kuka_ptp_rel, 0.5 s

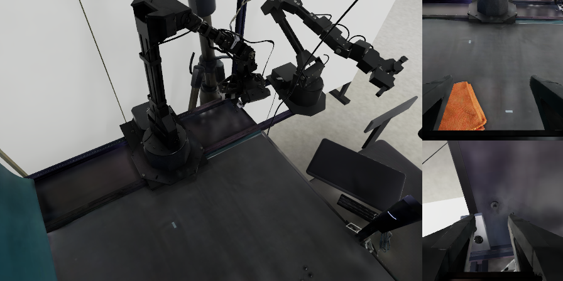R joints 100 2 38 0 49 110, -297 -528 44, -1 0 -100, 98 -18 -1, 27. L joints 0 -55 68 -2 -15 0, 0 182 274, 0 -98 -20, -100 0 2, 66. Camera 122 -2 712, -30 -52 -80, -86 50 0

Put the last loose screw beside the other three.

R: PTP_REL {A1 -0.01, A2 1.85, A3 1.74, A4 0.03, A5 -3.57, A6 -0.03}
R: GRIP(26.7)
